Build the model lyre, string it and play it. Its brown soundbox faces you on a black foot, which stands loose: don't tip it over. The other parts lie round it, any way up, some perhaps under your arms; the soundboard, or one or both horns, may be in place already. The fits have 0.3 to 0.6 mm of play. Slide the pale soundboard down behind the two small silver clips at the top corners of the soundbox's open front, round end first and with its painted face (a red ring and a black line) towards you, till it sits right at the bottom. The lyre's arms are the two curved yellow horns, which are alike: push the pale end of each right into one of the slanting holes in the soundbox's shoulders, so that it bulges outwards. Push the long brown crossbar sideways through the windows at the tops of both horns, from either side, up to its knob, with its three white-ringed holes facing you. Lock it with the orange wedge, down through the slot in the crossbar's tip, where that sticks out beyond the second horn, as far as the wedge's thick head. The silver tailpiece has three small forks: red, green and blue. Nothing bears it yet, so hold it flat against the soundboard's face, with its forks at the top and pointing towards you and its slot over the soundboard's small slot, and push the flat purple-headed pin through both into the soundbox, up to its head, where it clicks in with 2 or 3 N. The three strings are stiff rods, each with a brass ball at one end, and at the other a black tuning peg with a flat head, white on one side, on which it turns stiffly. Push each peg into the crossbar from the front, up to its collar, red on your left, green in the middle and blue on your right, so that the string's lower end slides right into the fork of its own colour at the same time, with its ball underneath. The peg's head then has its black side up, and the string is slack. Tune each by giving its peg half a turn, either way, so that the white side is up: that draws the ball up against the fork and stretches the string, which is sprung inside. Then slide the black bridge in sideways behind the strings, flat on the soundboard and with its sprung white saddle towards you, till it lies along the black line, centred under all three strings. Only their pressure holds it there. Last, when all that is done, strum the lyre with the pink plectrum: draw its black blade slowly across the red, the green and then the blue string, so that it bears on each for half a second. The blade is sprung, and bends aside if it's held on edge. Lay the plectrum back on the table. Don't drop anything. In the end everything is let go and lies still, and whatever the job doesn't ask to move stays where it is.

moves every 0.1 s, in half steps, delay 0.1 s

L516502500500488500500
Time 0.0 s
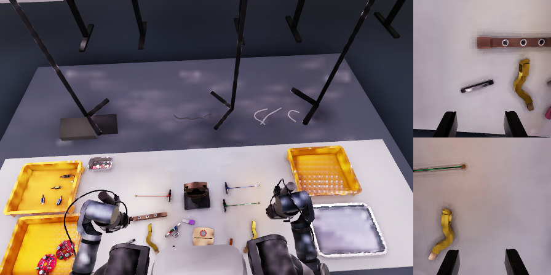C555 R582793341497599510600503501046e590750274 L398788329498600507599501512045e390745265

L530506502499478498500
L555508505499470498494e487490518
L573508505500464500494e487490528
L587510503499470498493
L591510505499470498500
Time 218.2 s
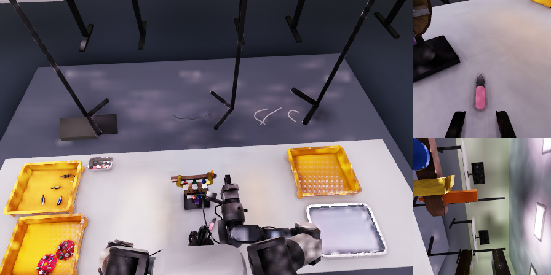C555 R521744370491499600508400499017e591744301 L500813328540551576588500453027e414758290

done
